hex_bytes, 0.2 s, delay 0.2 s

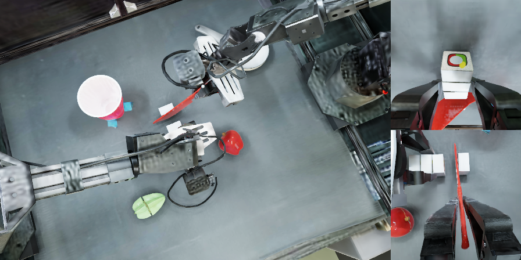R 1 620 233, -49 85 -20, -40 -2 91, 4. L -48 698 156, -14 94 32, -92 0 -39, 37. Camera 724, 0 97 23, 100 0 0

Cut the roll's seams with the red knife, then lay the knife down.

7EC78F70B8057FF7F8FFF80A7FF8157FD7F48022C2
